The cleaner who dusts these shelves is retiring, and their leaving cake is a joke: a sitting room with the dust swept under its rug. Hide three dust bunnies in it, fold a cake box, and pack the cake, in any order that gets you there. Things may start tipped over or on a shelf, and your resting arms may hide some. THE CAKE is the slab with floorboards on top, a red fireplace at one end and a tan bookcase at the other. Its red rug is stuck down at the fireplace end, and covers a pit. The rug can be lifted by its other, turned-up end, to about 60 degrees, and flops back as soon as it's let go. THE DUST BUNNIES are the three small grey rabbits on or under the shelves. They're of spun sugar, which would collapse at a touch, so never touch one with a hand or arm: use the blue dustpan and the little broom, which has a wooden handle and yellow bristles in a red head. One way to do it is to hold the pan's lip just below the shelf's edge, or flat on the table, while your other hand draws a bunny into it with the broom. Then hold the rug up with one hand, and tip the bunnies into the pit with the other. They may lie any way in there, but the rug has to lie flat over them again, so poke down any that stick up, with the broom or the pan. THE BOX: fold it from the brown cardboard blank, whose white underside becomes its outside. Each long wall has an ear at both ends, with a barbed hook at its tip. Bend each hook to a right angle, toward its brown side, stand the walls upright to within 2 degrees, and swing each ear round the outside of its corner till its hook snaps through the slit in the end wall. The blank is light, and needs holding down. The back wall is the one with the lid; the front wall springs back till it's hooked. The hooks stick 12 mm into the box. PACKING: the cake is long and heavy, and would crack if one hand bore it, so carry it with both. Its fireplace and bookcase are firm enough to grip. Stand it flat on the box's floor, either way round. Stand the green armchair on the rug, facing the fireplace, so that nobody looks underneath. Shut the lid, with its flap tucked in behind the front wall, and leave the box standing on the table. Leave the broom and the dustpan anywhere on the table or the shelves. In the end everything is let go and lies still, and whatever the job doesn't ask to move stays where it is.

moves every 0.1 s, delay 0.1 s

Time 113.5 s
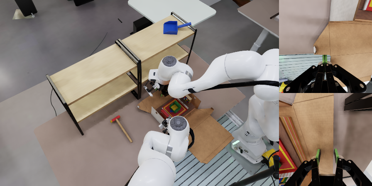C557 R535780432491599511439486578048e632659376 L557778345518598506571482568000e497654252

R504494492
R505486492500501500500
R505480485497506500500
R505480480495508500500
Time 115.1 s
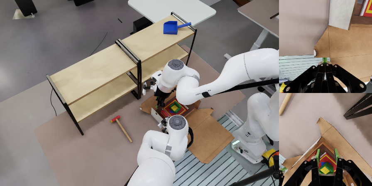C557 R528765401479598502507500600048e646655375 L555777347519598507571482568000e496654251

R499500503 L492484514505500492500
L493483513507501490500
L492488512509501488500
L493491512510501487500
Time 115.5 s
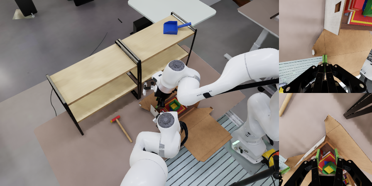C557 R528765402479598502507499600048e647655375 L551770355531594517568466565000e491654249

L493492514512500486500
L492493514513500486500
L492496514513499488500
L493499514513498490500
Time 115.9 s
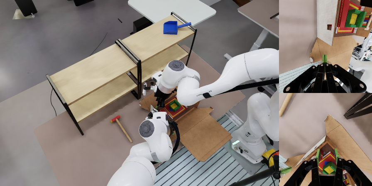C557 R528765402479598502507500600048e647655375 L546767362547581534559442557000e482656250

L495500512509499494500
L495501509504499496500
L496499507
L499500505501500498500
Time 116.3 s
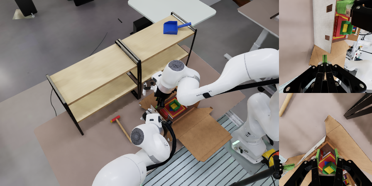C557 R528765402479598502507500600048e646655375 L543766367550575543554434552000e474658254

L502501500
L503500499
L503500498
L503501498
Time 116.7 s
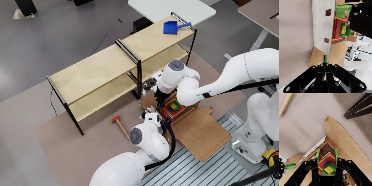C557 R528765402479598502507500600048e646655375 L543766368551574543554433552000e473658253

L501495488499501501500
L499490480498501502500
L498490478497500502500
L496491487496500503500
L496492493496500504500
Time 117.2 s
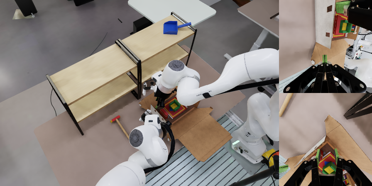C557 R528765402479598502507500600048e646655375 L541762362548577541556437553000e476657244

L494492496495500505500
L496493496496501504500
L497495496497501503500
L498495496497500502500
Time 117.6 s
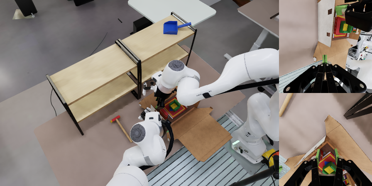C557 R528765402479598502507500600048e646655375 L538759361543582538560443556000e481656238

L498495495497500502500
L498494496497500503500
L498496497497500502500
L500499497
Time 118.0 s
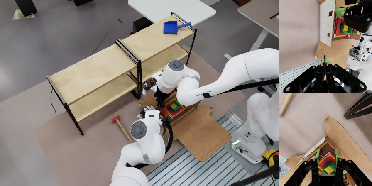C557 R528765402479598502507500600048e646655375 L537757360540585535562447558000e483656236

L502500498
L502501498
L502501498
L502501498
L502501498
L502501498
L502500498
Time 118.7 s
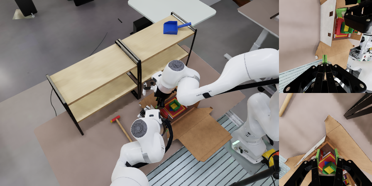C557 R528765402479598502507500600048e646655375 L537757360540585534562447558000e483656235

hold
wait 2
R505500513503491498500 L506503490497502504500
R510500527506482496500 L511507480494505509500
R514499537508479494500 L514508477491505512500
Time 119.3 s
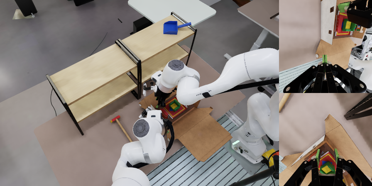C557 R530765407482598503493495600048e646655376 L540759355536589529567454558000e485656235

R513498536509478494500 L513508478491504512500
R512499534509478495500 L514512482491502510500
R512499535508478495500 L515516484492501508500
R512500533507480495500 L515518489493499506500
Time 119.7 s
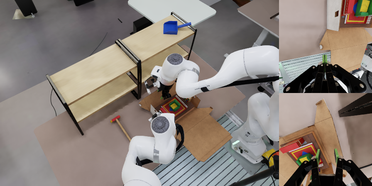C557 R536764422488599510459485590048e645655377 L546764346524596515575472559000e490655236

R509501531507483496500 L515517493494498504500
R503508520504490498500 L514517495494498503500
R498513511502497500500 L514518495494497502500
R496515503499500499500 L511515501496498501500
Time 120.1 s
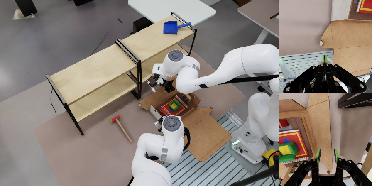C557 R538767431490598515445482581048e643656377 L552772343519598507574481564000e495654243

R498514500 L508513506498499501500
R500512500497500499500 L502510510
R501512500498500499500 L501507509
R500511501498500499500 L500505508
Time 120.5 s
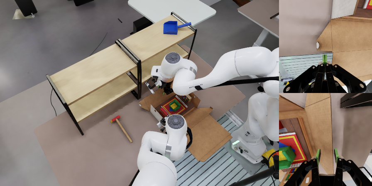C557 R538773431492599511445486582048e638657377 L554776346517598506574483566000e499653249

R499509500499500499500 L500504508
R499504500 L500503505
L500501503
hold
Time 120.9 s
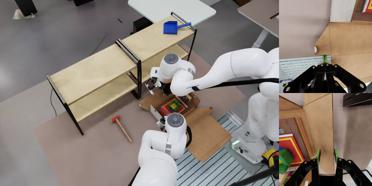C557 R537775431493599511445487582048e636658376 L554777347517598506574483566000e500653251

hold
hold
R502501497
R503501494499499500500
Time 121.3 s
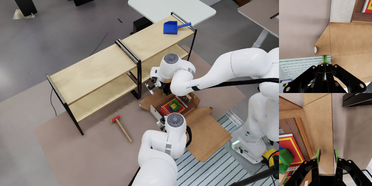C557 R538775431493599511444487582048e636658376 L554777348518598506574483565000e500653251

R500497490497503501500
R496492487495507502500
R493489481494510502500
R492488478493513502500
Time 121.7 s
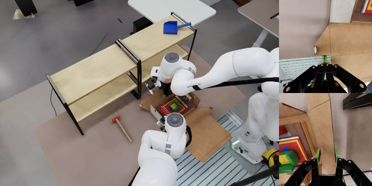C557 R536772426491599505453491588048e638657376 L554777348518598506574483565000e500653251

R490490478494515503500
R489492479495515504500
R488493478496516505500
R489494478496516505500
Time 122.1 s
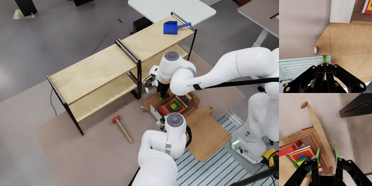C557 R531768417486599500475497597048e640657376 L554777348518598506574483565000e500653251

R494497487498509503500
R496498489499509502500
R496497488499512502500
R496496485499510502500
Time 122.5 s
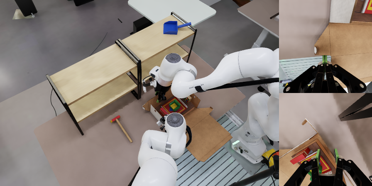C557 R528767412482598500491499600048e642656376 L554777348518598506574483565000e500653251

R498498492500505501500
R499499495500505501500
R499499494500506501500
R499499491500506501500
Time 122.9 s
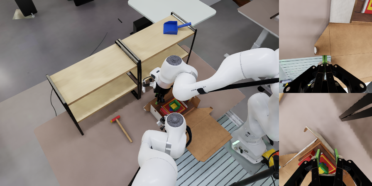C557 R528766408480598500500500600048e643656375 L554777348518598506574483565000e500653251

R499499492500506501500
R499499493500506501500
R499499493500506500500
R500500495500503500500
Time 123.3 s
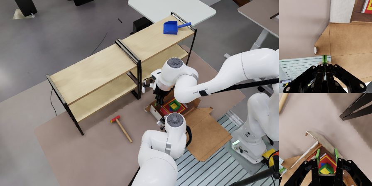C557 R527766406480598502509500600048e644655375 L554777348518598506574483565000e500653251

R501500498
hold
hold
L499500503
L497500507
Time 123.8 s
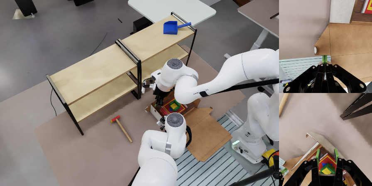C557 R527766405480598502510500600048e644655375 L554777348518598506574483565000e500653251

L494495511502499497500
L492489513503500494500
L490484515506500491500
R500500497 L489483518508500489500
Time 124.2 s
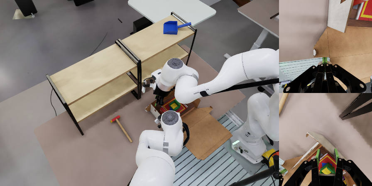C557 R527765406479598502510500600048e644655375 L551773352525596509572475565000e498653251

R500500496 L489487519511500488500
R500500496 L488490520512500487500
R500500496 L488492520513499487500
R500500496 L489493519514499488500
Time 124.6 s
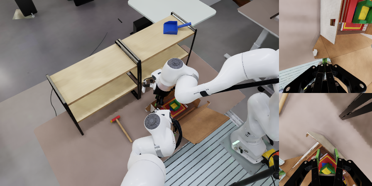C557 R527765406479598502510500600048e644655375 L547769360542587524565452559000e493654249

R500500496 L490495518514498490500
R500500496 L490496518513498491500
R500500496 L490497516509498494500
R500500496 L491497515505498497500
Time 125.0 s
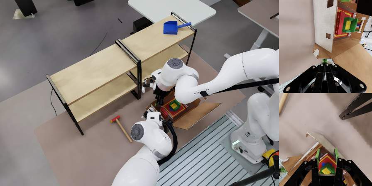C557 R527765406479598502510500600048e644655375 L543767366552576539556435551000e489654251

R500500496 L493497512503499499500
R500500496 L495498510
R500501496 L497498506
R499501496 L497497506
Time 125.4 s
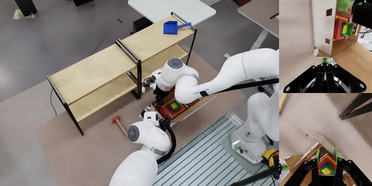C557 R527765406479598502510500600048e644655375 L542767368553575540556434550000e488654251

R499500495 L497497506
R499500495 L497497506
R499500495 L495491494500499502500
R499500495 L492484483498499503500
R499501495 L484474481494499509500
R500501497 L477472485490500513500
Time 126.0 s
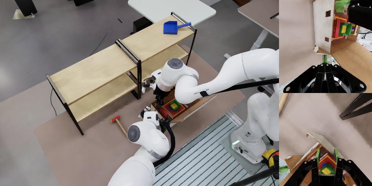C557 R527765405480598502510500600048e645655375 L539762364549578539558437552000e487655245

L483483495492500511500
L494493497496500504500
L502504497
L500502499
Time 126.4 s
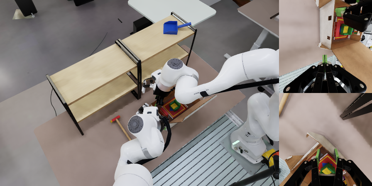C557 R527765405480598502510500600048e645655375 L535758363542585533563447556000e488655237

hold
hold
hold
R511500508 L493499510500506506540
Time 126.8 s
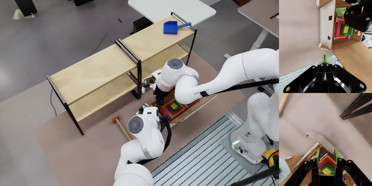C557 R527765405480598502510500600048e646655376 L535758363542585533563447556000e489655239

R522500516500501499500 L485498521500512511540
R530499524 L480498529499514514540
R527497524501501500500 L482499527500514513535
R524497522 L483499525500513513526
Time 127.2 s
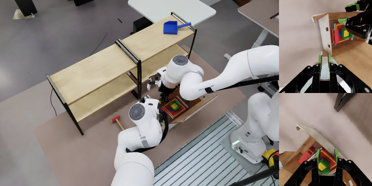C557 R537765412481598502511501599048e652654378 L529757372532591527582460541032e493654247

R524498522501501500500 L483499525500514513517
R524498522 L485499527499514513507
R523498522 L487500527499514512500
R522498521501500500500 L490501528499515512500
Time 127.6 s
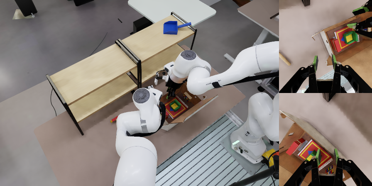C557 R547765420481598502512500599048e660654380 L523757383519596521595476522048e498654258

R522498520 L492501528500515511500
R521498519 L495502529500515511500
R521499519 L496503528499516510500
R523499521 L497508528499515510500
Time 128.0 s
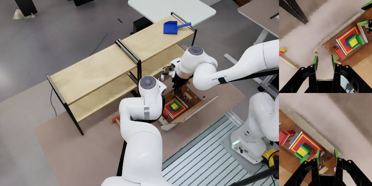C557 R557765427481598502513500599048e667654382 L520758395508598518600492498048e503657269

R524500521 L498512526499513509500
R516499514 L499509515500507505500
R513500511500501499500 L501511504
R512501512 L501514498
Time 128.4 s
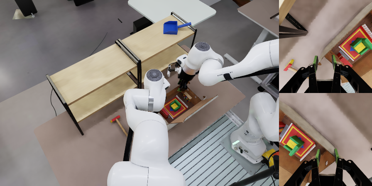C557 R564765432481598502513501599048e673654382 L520762401503599516599500486048e507660278

R513501514 L502517499
R511501510501505498500 L502511499499496501500
R510501507501509497500 L501503497498492501500
R507500506501507497500 L500500497498493501500
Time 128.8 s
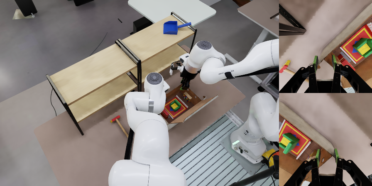C557 R569767435485599503521500598048e674654382 L521767400501599515600500492048e508660279

R505500505500511497500 L500500497497489500500
R504500503499516496500 L499501496496484500500
R504499502499518495500 L501501497495482500500
R503499502499519496500 L501501497496481500500
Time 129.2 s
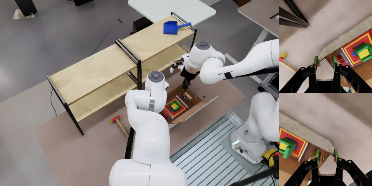C557 R571767435490599504541501591048e672654381 L520767399500599510599499513048e508661280

R502499501499518496500 L502501497496482500500
R501500499499518496500 L504501497496482500500
R500499499498518496500 L504501498496481499500
R500499499498518497500 L504501500496481498500
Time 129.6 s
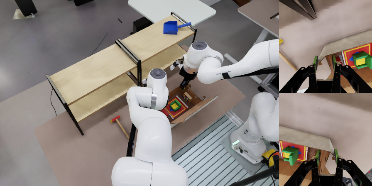C557 R572767434497600503565500576048e669654380 L521767398498600504591500541048e510662282

R499499500497518497500 L504501500496482498500
R497499500498518497500 L505501501496482498500
R497499501499511498500 L504501501498490499500
R498499502
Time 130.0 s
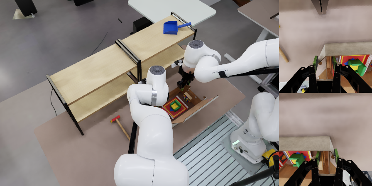C557 R571767433501600500580499560048e666653380 L522767398501600499580500560048e511663284

R499499503
R499499503
R499499503
R499499503
R499499503
hold
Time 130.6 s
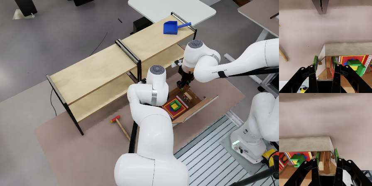C557 R571767433501600500581500559048e666653380 L522767398500600500580500560048e511663284

hold
hold
hold
R501500500500500500460 L500500500500500500460
R502500500500500500460 L500500499500500500460
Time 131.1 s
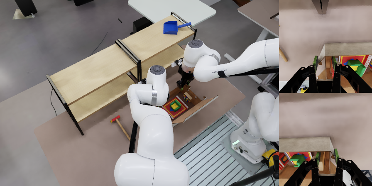C557 R571767434501600500581500559045e666653380 L522767398500600500580500560044e511663284

R502500499500500500460 L501500499500500500460
R502500498500500500465 L501500500500500500466
R502500498500500500476 L501499500500500500476
R500500496500500501486 L501499500500500500486
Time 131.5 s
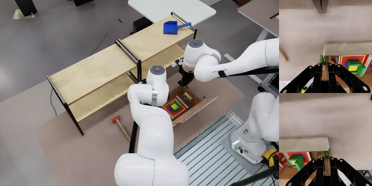C557 R572767434501600500581499559006e666653380 L523768398501600499580500560006e511663284

R500500496500500501493 L500499500500500500495
R501500496500500501493 L501499500500500500495
R502500496500500500493 L501499500500501500495
R502500496
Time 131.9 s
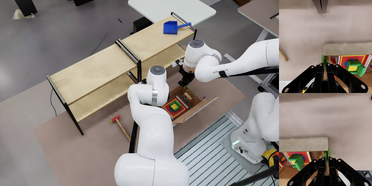C557 R572767434500600500581500559006e667653379 L523768398500600499580500560006e511663284

R502500496
R503500497 L501499500
R503500497
R503501497 L501499499
R503501497
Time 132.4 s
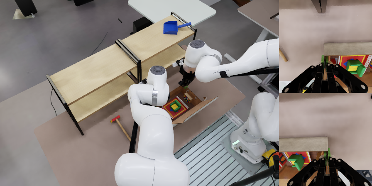C557 R573767434500600500581500559006e668653379 L523768398500600499581500559006e511663284

R504501497
R503501497
R503501497
R502501498
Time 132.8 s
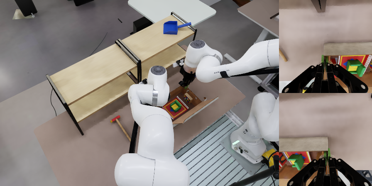C557 R573767433500600500581500559006e668653379 L523768397501600499581500559006e511663284

R502501498
R502501498
R502501498
R502501498
R502501498
R502501499500501500540 L500499501500500500540
R502501499500501500540 L500499501500500500540
R501501499500500500540 L500500500500500500539
R499498501500500500530 L501504498499500500530
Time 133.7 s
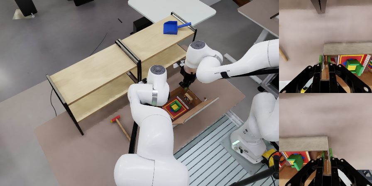C557 R574768433501600500581500559027e668653379 L523766398501600500581500559028e511663284

R499498502500500500520 L501505499500500500521
R499498502500500500510 L501504500500500500511
R499499501 L501504500
L501503499
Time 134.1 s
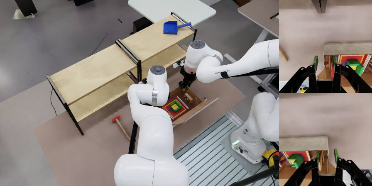C557 R574767433501600500581499559047e669653379 L523767398501600500580500559048e511663284

L501503499
L501503499
L501504499
L501504499
L501503500
L501502501
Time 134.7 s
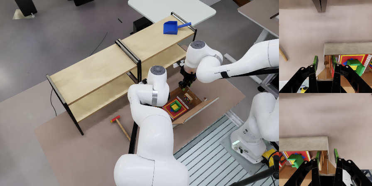C557 R574767433501600500581499559047e671654379 L523767397501600500581500559048e510662282

R505484492499504500500 L506485493499497500500
R511467483498508500500 L511468485499494499500
R517471476496513499500 L515473478498489497500
R519490478496517498500 L514493477497484496500
R515506479495518498500 L515509479496482495500
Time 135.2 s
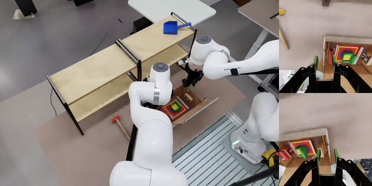C557 R580758425502600494591501542047e680655377 L528758390505600497569499572048e508659276

R512501478495517500500 L518503480497483495500
R516497479495518500500 L516497478498483495500
R517499479495518499500 L515500477497482495500
R515500478495517499500 L516502479497482495500
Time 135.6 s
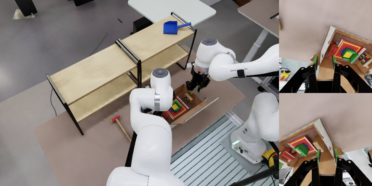C557 R585759416500599486599502516047e688656374 L534758381513599495547498588048e506657271

R514499478495518499500 L516502480497483495500
R516500478495518499500 L517502479498483495500
R516501478495517499500 L516503478498482495500
R510511484497512499500 L512512486499488497500
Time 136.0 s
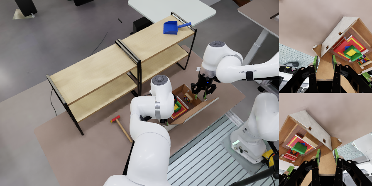C557 R591759407498598478599500490047e695659370 L541759372521598496522500598048e503656266

R505517492499506500500 L507519494499495498500
R500520496500503500500 L504521500
R500512498e494497496 L503513500500498499500
R499506503501496500500e492497498 L499506501501504501500
